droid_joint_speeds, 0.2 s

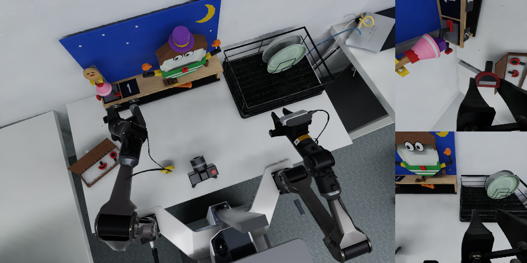R joints 0 29 -32 0 35 0, 217 -291 269, 88 1 -47, 2 -100 2, 35. L joints -22 89 -72 45 61 40, 384 291 224, 53 46 -71, -80 -2 -60, 43. Camera 23 72 1080, 26 -8 -96, -32 -95 0

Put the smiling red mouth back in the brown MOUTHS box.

[0.00, 0.00, 0.00, 0.00, 0.00, 0.00, 0.66, 0.09, -0.02, 0.02, -0.09, 0.00, 0.01, 1.00]
